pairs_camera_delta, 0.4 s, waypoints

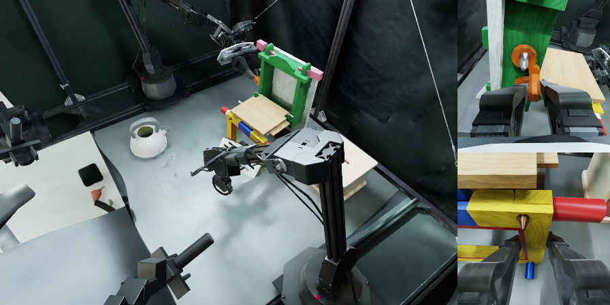R 95 2 931, 61 -4 79, 67 56 -49, 26. L 83 -252 987, 57 78 -25, -74 36 -56, 12. Camera 794, -1 -65 -76

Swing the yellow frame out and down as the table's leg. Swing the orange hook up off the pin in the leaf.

R: position x=-2 y=+2 z=+0 rotation rx=-0.1 ry=-0.2 rz=+0.1 grip=+20 | L: position x=+1 y=+0 z=+0 rotation rx=-0.1 ry=+0.1 rz=+0.3 grip=+18
